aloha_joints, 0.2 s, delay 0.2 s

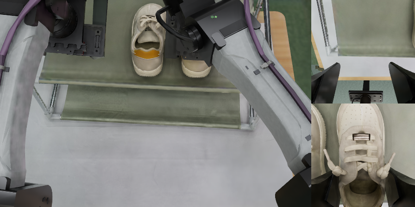R joints 30 114 115 -59 22 28, 432 -34 210, 61 -8 -79, -8 -100 4, 64. L joints -7 107 124 -81 -6 -2, 385 197 279, 45 4 -89, -5 -100 -7, 86. Camera 2 28 864, 43 2 -90, 1 -100 -2
[-0.125, 1.860, 2.164, -1.415, -0.103, -0.038, 0.99, 0.526, 1.997, 2.006, -1.025, 0.383, 0.482, 0.73]

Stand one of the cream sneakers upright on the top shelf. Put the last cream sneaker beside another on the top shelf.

[-0.115, 1.833, 2.174, -1.433, -0.070, -0.043, 1.00, 0.526, 1.972, 1.971, -0.988, 0.368, 0.492, 0.26]
